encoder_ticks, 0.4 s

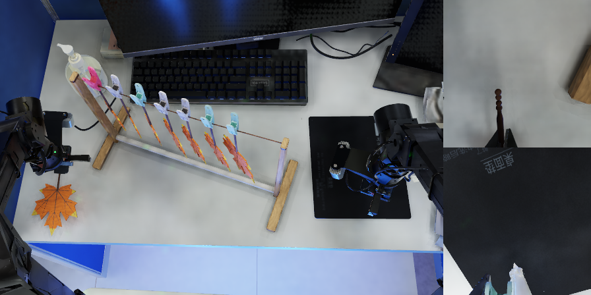R joints 6 97 66 -55 -3 -66, 307 -262 63, 1 5 -100, 95 -32 0, 16. L joints 18 99 68 -45 -2 19, 335 417 59, 15 10 -98, 0 -100 -10, 2. Camera 7 -19 987, 38 8 -92, 5 -100 -6
2121,3148,2800,1421,2014,1301,16,2252,3176,2823,1533,2022,2259,2

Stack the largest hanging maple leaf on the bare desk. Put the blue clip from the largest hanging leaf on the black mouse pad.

2126,3169,2772,1450,2050,1305,0,2244,3274,2903,1518,1966,2235,0
